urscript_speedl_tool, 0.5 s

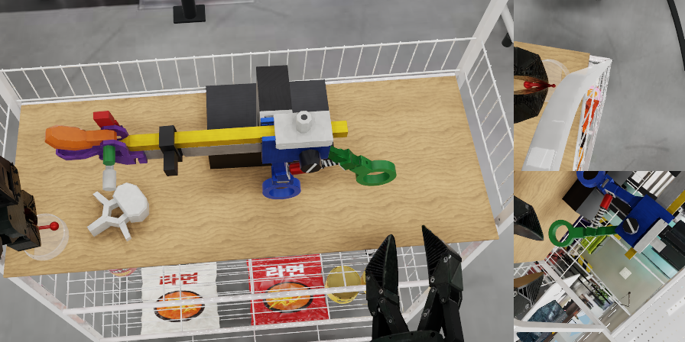R 170 632 217, 8 11 99, 71 -70 1, 40. L -286 713 260, -3 99 17, -24 -17 96, 2. Camera 774, 0 90 43, 100 0 0

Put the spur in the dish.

speedl(in_tool([0.000, 0.000, 0.000, 0.00, 0.00, 0.00]), a=5) # right
rq_move(146) # right
speedl(in_tool([0.000, -0.006, 0.026, 0.02, 0.02, 0.01]), a=5) # left
rq_move(255) # left
